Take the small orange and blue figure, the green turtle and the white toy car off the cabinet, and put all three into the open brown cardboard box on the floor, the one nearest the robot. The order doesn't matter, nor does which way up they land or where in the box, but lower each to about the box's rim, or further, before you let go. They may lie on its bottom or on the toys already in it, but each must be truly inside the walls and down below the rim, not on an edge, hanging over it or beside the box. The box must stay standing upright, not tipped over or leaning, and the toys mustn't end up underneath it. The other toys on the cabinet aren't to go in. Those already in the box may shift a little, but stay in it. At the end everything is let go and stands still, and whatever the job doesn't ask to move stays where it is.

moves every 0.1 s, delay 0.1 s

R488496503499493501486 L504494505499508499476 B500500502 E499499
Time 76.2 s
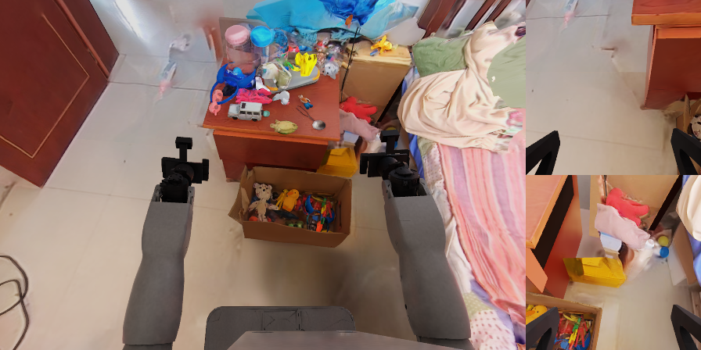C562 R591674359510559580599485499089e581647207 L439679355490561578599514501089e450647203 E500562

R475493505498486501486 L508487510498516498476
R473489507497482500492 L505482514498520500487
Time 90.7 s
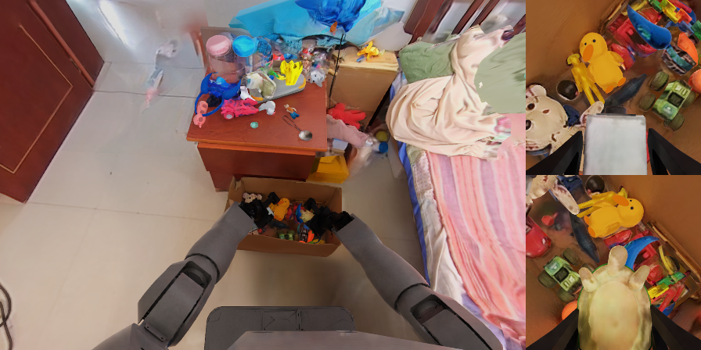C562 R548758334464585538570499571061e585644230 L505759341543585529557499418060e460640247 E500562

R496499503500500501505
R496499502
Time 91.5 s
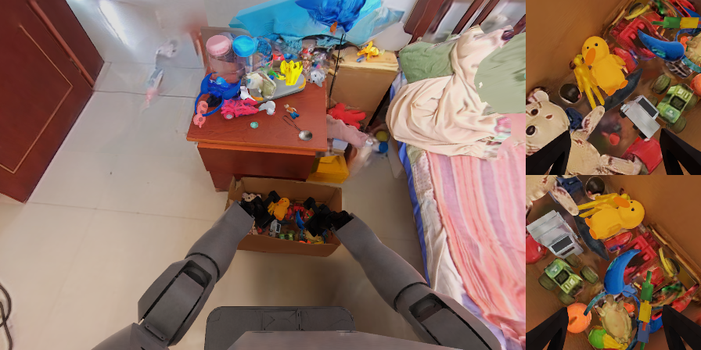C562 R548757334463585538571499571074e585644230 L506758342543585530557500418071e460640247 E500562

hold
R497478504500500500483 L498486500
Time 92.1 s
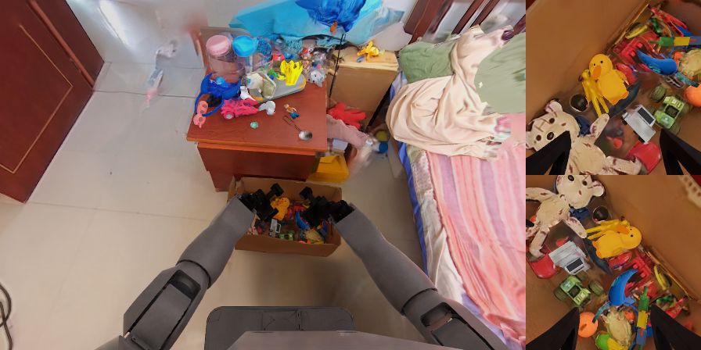C562 R542740339462584539571500570056e590644225 L507746345544584531557501418071e452642241 E500562

R498448506502503501500 L479472496
R493446508503504502500 L480470498500499499500
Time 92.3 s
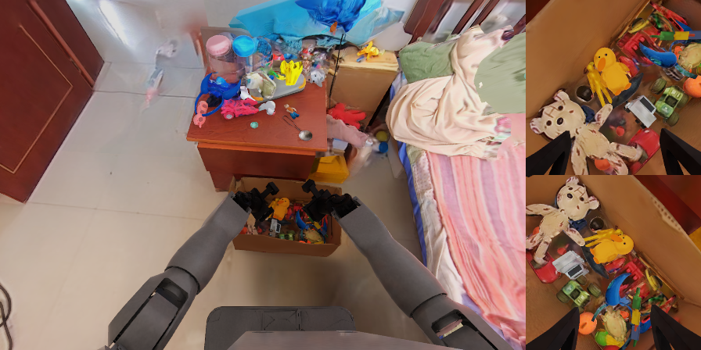C562 R542729341462583541573500568056e593644222 L503741344543585531557501418071e446643238 E500562

R493446509503504502500 L478471499501497498500
R495454510503503501500 L477478498501497498500
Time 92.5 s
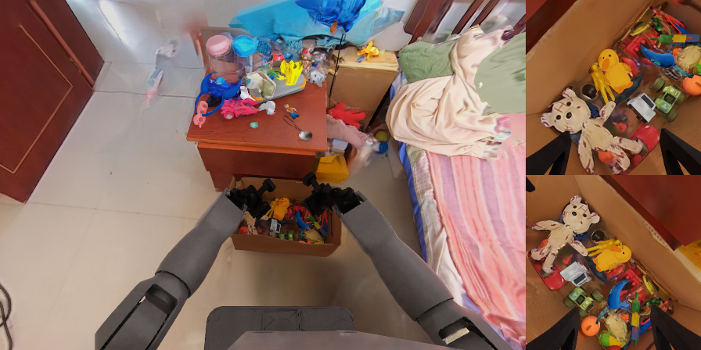C562 R540718343462582543575500566056e594644220 L500734345543584532558501418071e441643235 E500562

R497462511503503501500 L479485495501497499500
R499466512502504501500 L482487494500497499500
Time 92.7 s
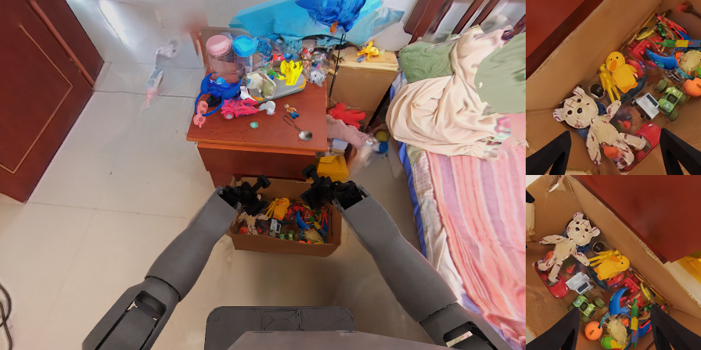C562 R539709345461580545576500565056e594644219 L495729345544583534560501420071e437643232 E500562

R499480507 L489493495
R497480511501501500500 L488492497500498499500
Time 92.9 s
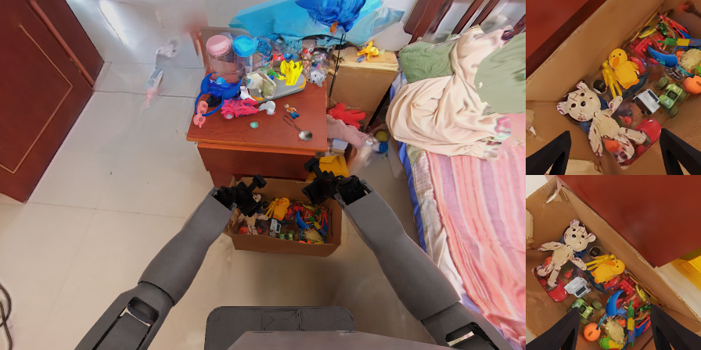C562 R540704346462580547578500563056e594644219 L493728344544583535561501421071e435643230 E500562

R496476517502502500500 L484489498501497498500
R494468522502503501500 L480486498501497498500
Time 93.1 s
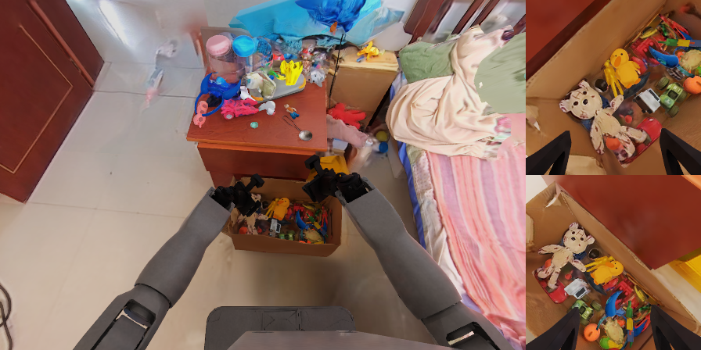C562 R540701348463580547579500562056e594644220 L491725344544582536562501422071e433643228 E500562

R494474517503502501500 L484494497
R496478520503502501500 L485495497500498499500
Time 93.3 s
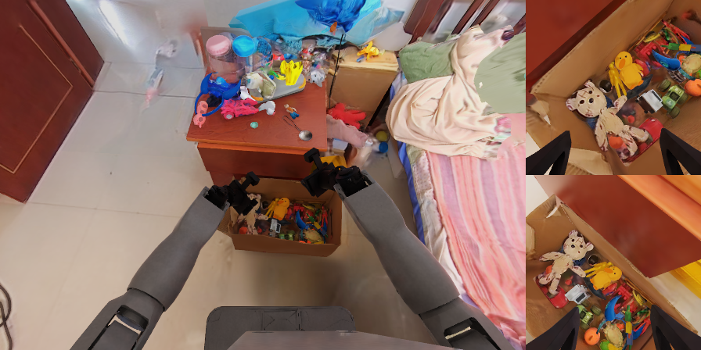C562 R538695352463579549579500561056e593644222 L487722345544581538564501423071e431642226 E500562

R497480524502503501500 L484491497501497498500
R496477529501503501500 L481488496501497498500
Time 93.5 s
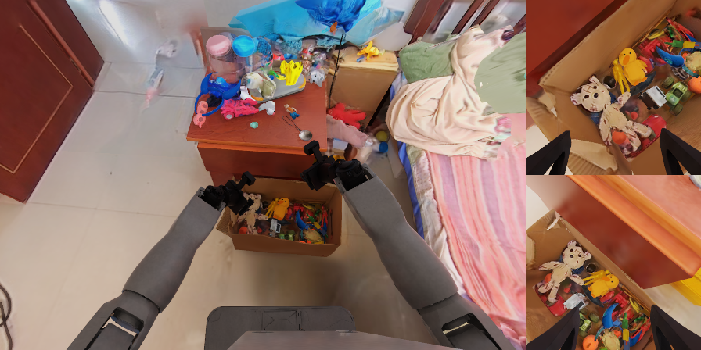C562 R538691355463578551580499560056e592643225 L485721344544581539565501424071e429642225 E500562

R496481522 L486494496
R497482525502502500500 L484495497500498500500
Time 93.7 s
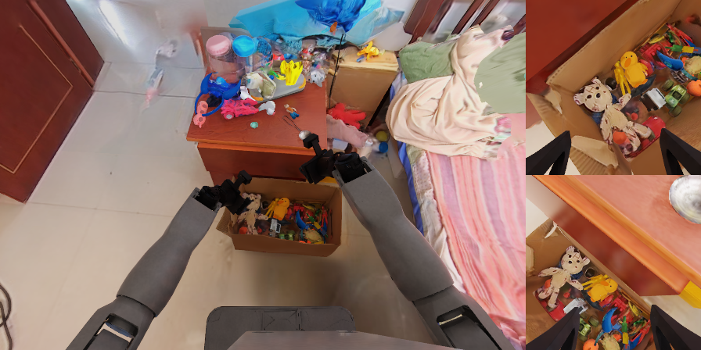C562 R536687360463577552581499558056e590643228 L482719344545580540567501425071e428642223 E500562

R499486528501503500500 L483491498501497499500
R496485532500503500500 L480488498501497498500
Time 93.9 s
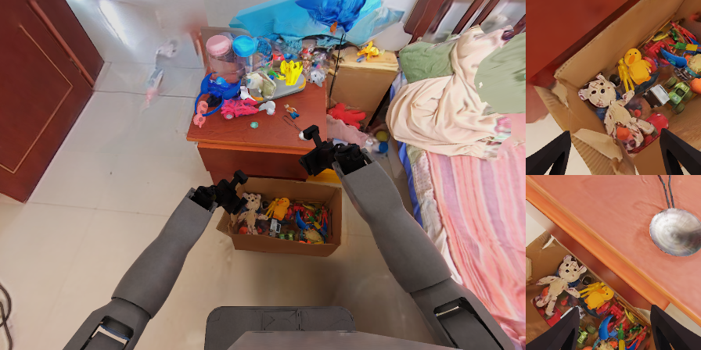C562 R536684364464577553582499557056e588643232 L479717344544579541568501426071e426641222 E500562

R497485524 L484495497
R498484526501502500500 L484495497501498500500
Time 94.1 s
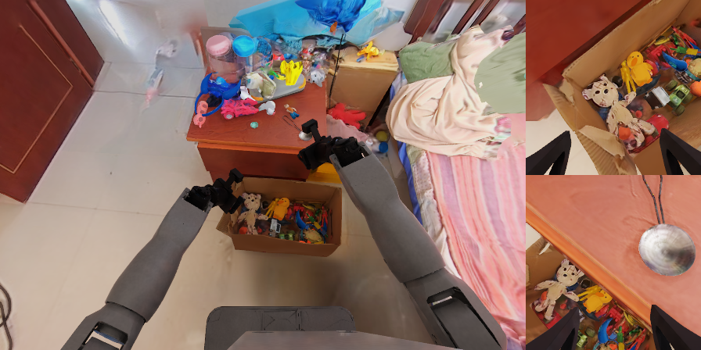C562 R535682370464577553583500556056e586642237 L476715344544579543569500428071e424641220 E500562

R499487530500503499500 L483491498501497499500
R497487534500504499500 L481489496501497498500
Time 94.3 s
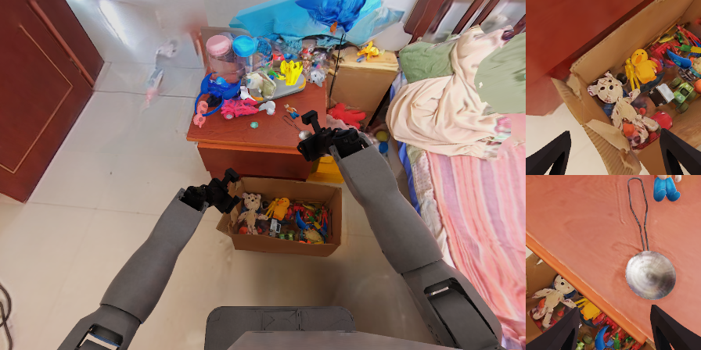C562 R535679374465577554584500555056e585641241 L473714344544578544570501429071e423641219 E500562

R496485526 L485494497
R496485525501502500500 L485494497500498500500
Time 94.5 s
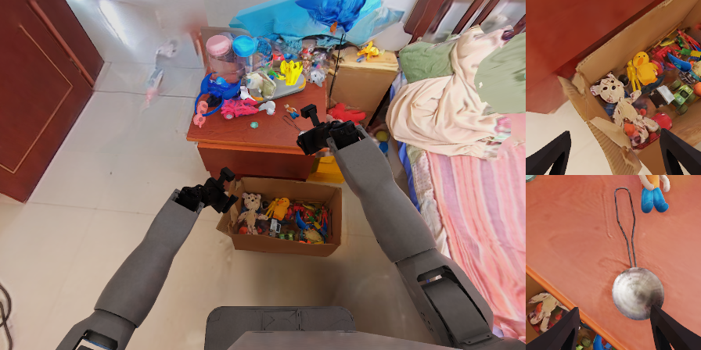C562 R535677380466577555585499553056e582639246 L470711344544577546572500430071e421640217 E500562

R498488529500503499500 L484491498501498499500
R499488532499503499500 L483489498501498498500
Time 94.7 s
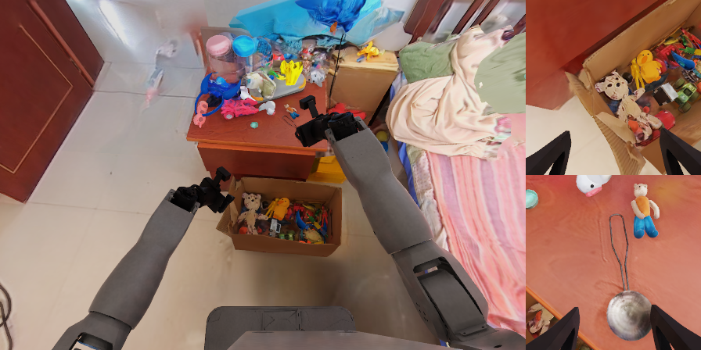C562 R534674385467576555585499552056e580638250 L467710344544577547572500431071e420640216 E500562

R497486525 L484494498
R498486522 L487495498500498500500
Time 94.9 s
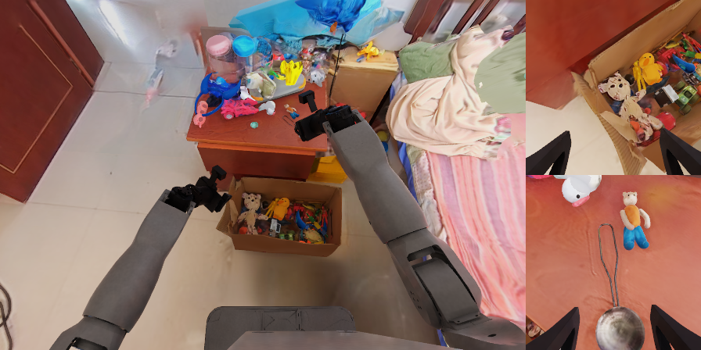C562 R534673390468577555586500550056e578636255 L464708344544576548574500432071e418639215 E500562

R500491519501501500500 L490495498501498499500
R500496515 L492495497
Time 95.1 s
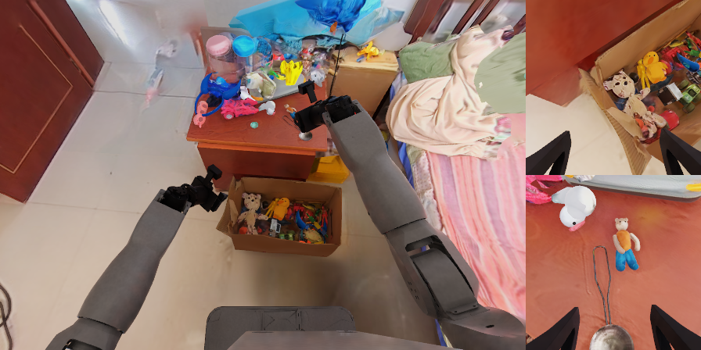C562 R533669394468576556587499550056e577634259 L462707344543576549574501433071e417639214 E500562

R498494513 L492497497
R498495511 L492497498500499500500
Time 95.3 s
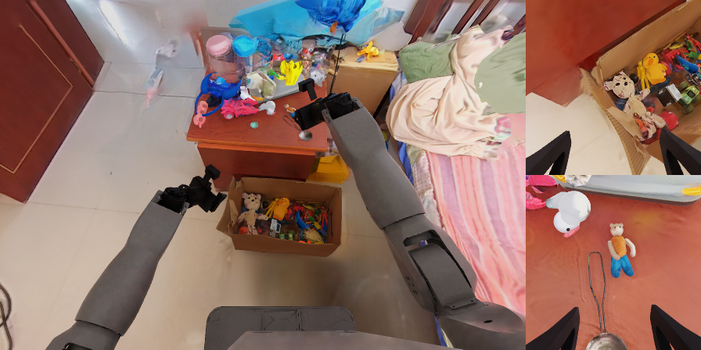C562 R533669397468576556587500549056e576632261 L460706344543575550575500434071e417639213 E500562

R499494511 L493496499
R499495509500501499500 L496498498
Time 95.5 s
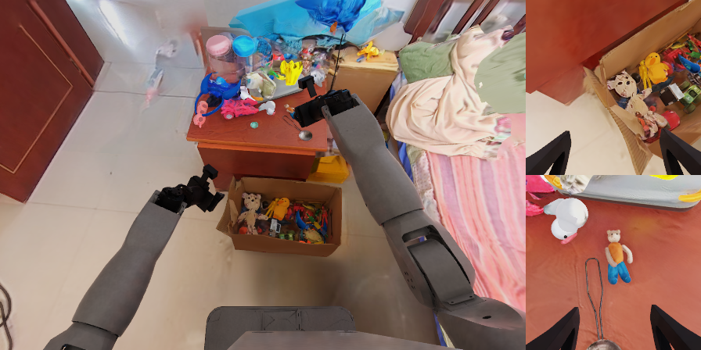C562 R533668399468576556587500549056e575631263 L459705344543575550575501434071e416639213 E500562

R499497508 L496499498500499499500
R498497507 L495498499
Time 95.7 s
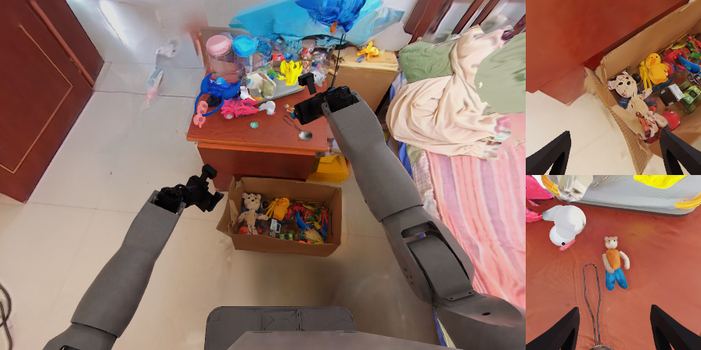C562 R533667400468576556587500549056e575630264 L458705344543575551576501435071e416639212 E500562

R500497508 L495498499
R501498505 L497499499
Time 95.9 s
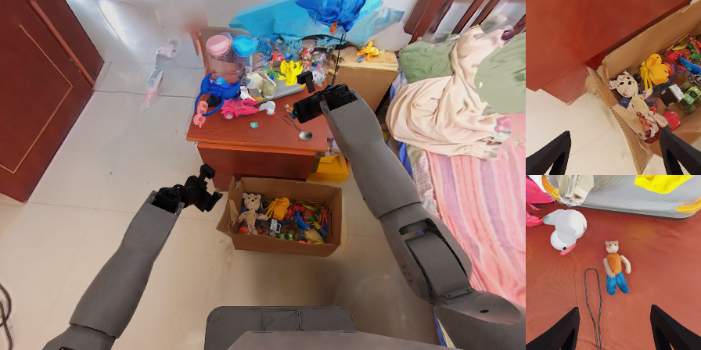C562 R532667402469576556587500549056e574630265 L458704344543574551576500435071e416639212 E500562

R501499502 L498499499
L498500499
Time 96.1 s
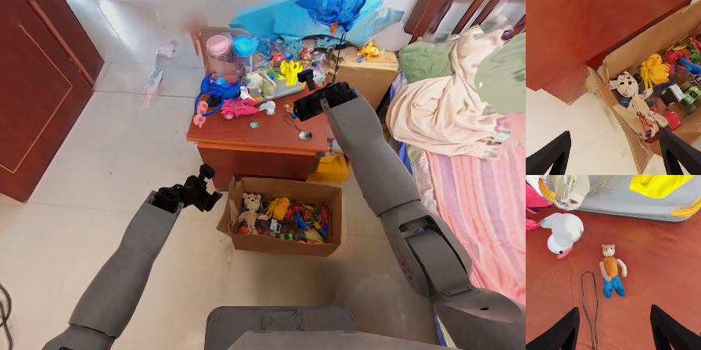C562 R533666403469576556587500549056e574629266 L457704344543574551576500435071e416638212 E500562

L499500499
L499500498
L499500498
L499500499
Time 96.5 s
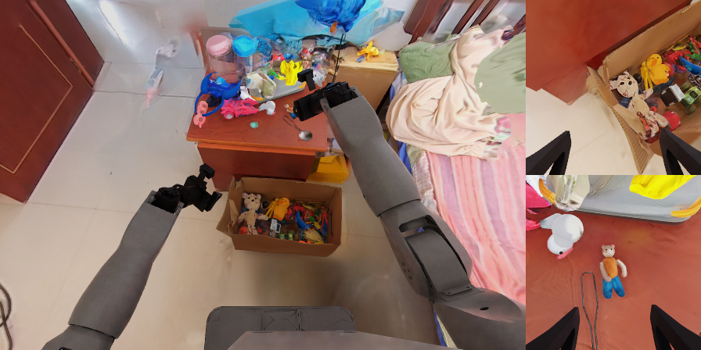C562 R533666403469576556587500549056e574629266 L457704344543574551576500435071e415638212 E500562

hold
hold
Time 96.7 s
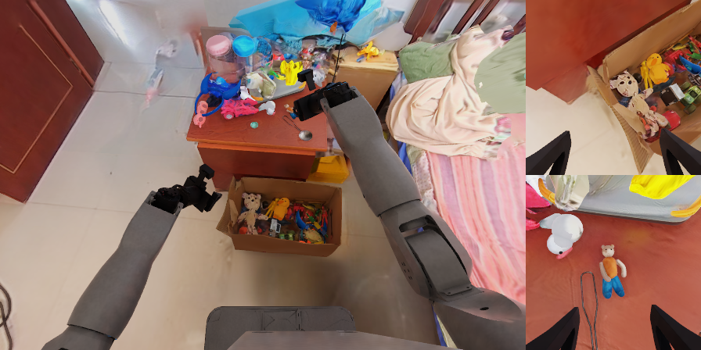C562 R533666403469576557587499549056e574629266 L457704343543574551576500435071e415638211 E500562

hold
R495511510500497500500
R490521519500494500500
R492517518500495500500
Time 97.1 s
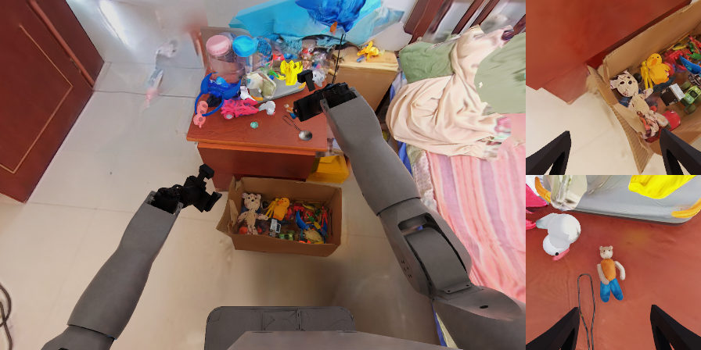C562 R532670405468576556586499550056e573628268 L457704343543574551576500435071e415638211 E500562

R490514518500497500500
R487520520
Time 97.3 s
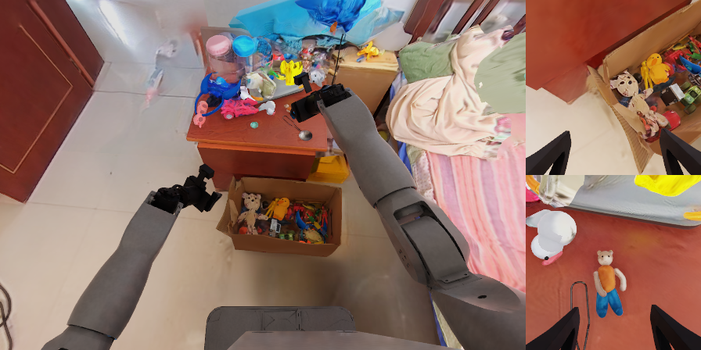C562 R531673408467577555585499553056e571624273 L457704343543574551576500435071e415638211 E500562

R489519514
R489512510
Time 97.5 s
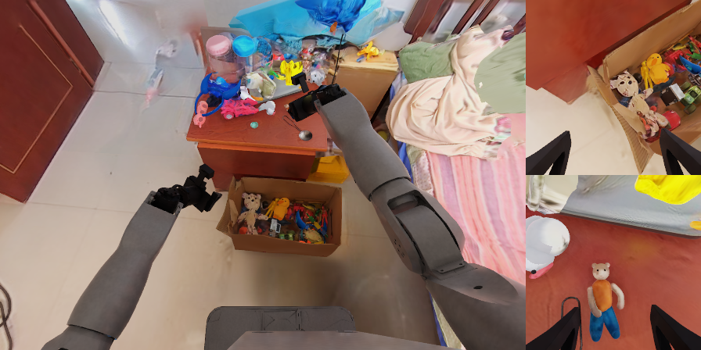C562 R529678412466577555584499554056e569621276 L457704343543574551576500435071e415638211 E500562

R492508510
R496509507
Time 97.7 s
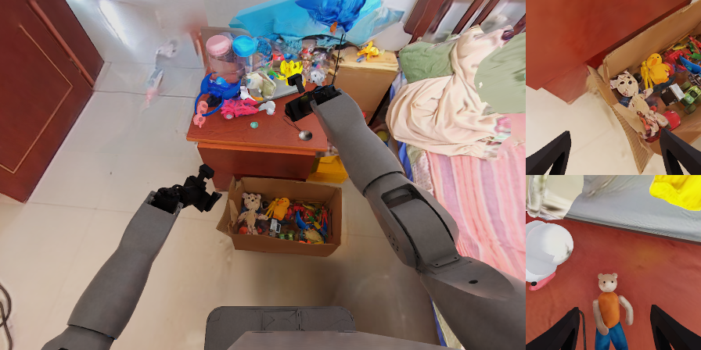C562 R527680413465576554584500554056e566619279 L457704343543574551576500435071e415638211 E500562

R497504506
R498502503500499500460
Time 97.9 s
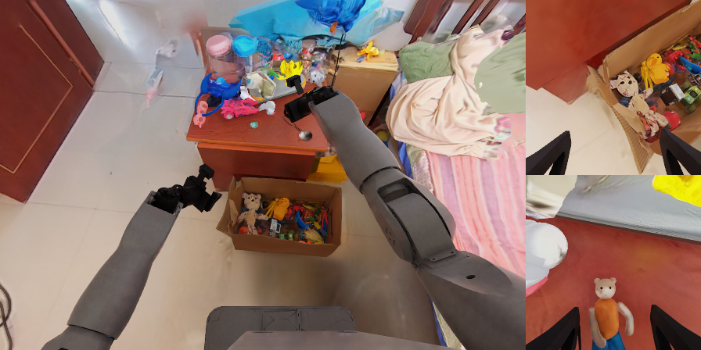C562 R526682415465577554584500554056e564617281 L457704343543574551576500435071e415638211 E500562

R499500502500499500460
R500500501500500500460
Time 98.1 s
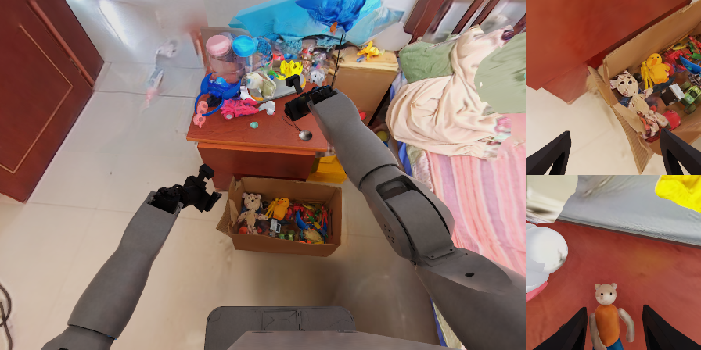C562 R526682415465577554584500554037e563617281 L457704343543574551576500435071e415638211 E500562

R501500500500500500471
R500500499500500500471
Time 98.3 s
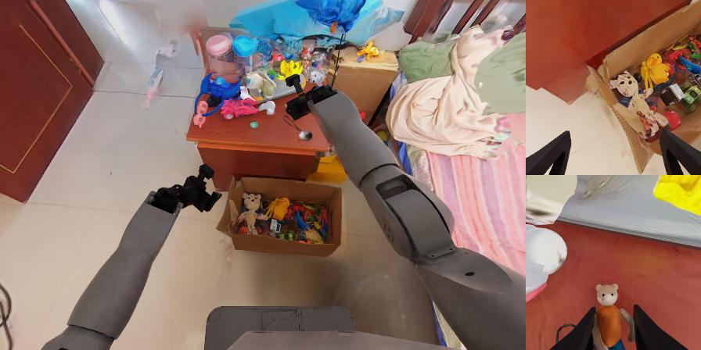C562 R526682416465577554584499554029e563616281 L457704343543574551576500435071e415638211 E500562

R500500499500500500471
R501490500
R501480500
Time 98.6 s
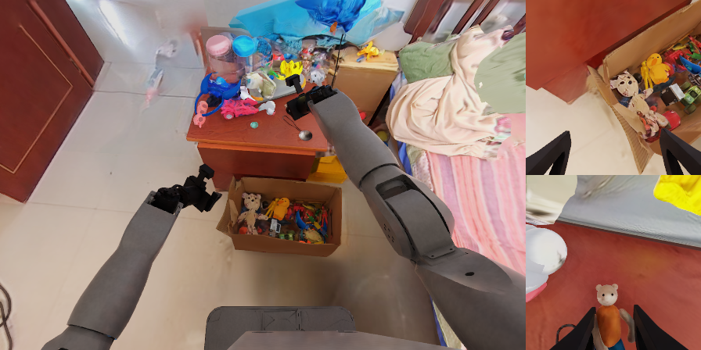C562 R526681415466577554584499554029e563617281 L457704343543574551576500435071e415638211 E500562

R500468491
R502462481
